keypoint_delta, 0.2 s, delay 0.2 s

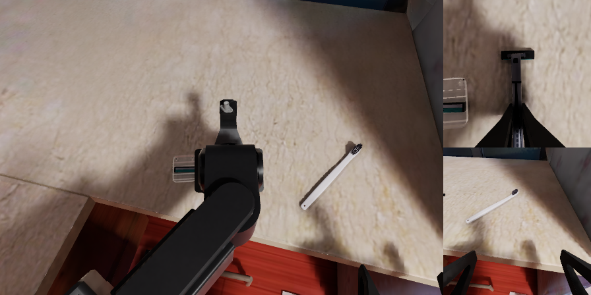R 238 404 62, 11 33 94, 99 -3 -10, 99. L 9 442 246, 0 88 47, 100 0 1, 10. Camera 456, 0 83 56, 100 1 0

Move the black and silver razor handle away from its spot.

L502497502488501498509501499
